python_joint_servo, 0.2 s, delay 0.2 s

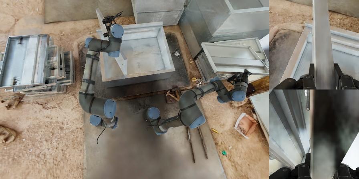R joints -162 -112 -82 -1 119 -103, 234 -1033 518, 72 -66 -21, 21 -7 97, 30. L joints -107 -100 -60 -71 113 -32, 639 60 592, 66 21 -72, 37 -93 6, 30. Camera -109 -14 1374, 30 -9 -95, -11 -99 5
right.servo_j([-2.836, -1.948, -1.424, -0.016, 2.083, -1.800])
right.gripper.move(0.030)
left.servo_j([-1.861, -1.752, -1.047, -1.241, 1.981, -0.565])
left.gripper.move(0.030)

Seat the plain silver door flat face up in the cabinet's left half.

right.servo_j([-2.819, -1.818, -1.288, -0.459, 1.949, -2.016])
right.gripper.move(0.000)
left.servo_j([-1.816, -1.740, -1.067, -1.187, 1.876, -0.257])
left.gripper.move(0.000)
